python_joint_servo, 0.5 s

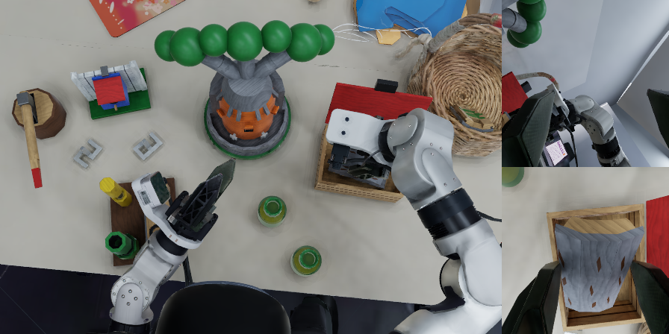R joints -79 -64 57 9 20 43 73, 326 -158 105, 9 31 -95, 98 -22 2, 49. L joints 0 6 -2 -33 -93 29 -13, 259 36 220, 69 -52 50, -50 15 85, 68. Camera 96 -14 917, 24 2 -97, 7 -100 0
right.servo_j([-1.374, -1.110, 0.986, 0.158, 0.354, 0.746, 1.273])
right.gripper.move(0.049)
left.servo_j([-0.006, 0.102, -0.029, -0.572, -1.630, 0.508, -0.230])
left.gripper.move(0.068)

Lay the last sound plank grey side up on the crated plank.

right.servo_j([-1.422, -1.110, 1.032, 0.193, 0.290, 0.716, 1.310])
right.gripper.move(0.036)
left.servo_j([-0.006, 0.098, -0.026, -0.573, -1.629, 0.511, -0.228])
left.gripper.move(0.069)
